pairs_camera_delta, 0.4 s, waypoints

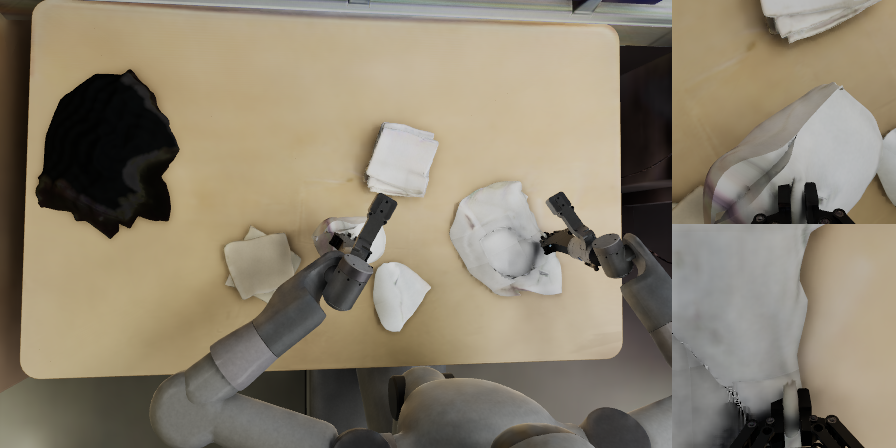R 550 36 1450, -21 -14 97, 84 -53 11, 9. L 34 34 1195, 6 -27 96, 88 47 8, 9. Camera 1403, 11 -3 -99

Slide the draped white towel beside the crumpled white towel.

R: position x=+5 y=+2 z=-11 rotation rx=-0.5 ry=+0.2 rz=+0.0 grip=-9 | L: position x=+32 y=+2 z=+2 rotation rx=-0.1 ry=+1.2 rz=+2.0 grip=-9
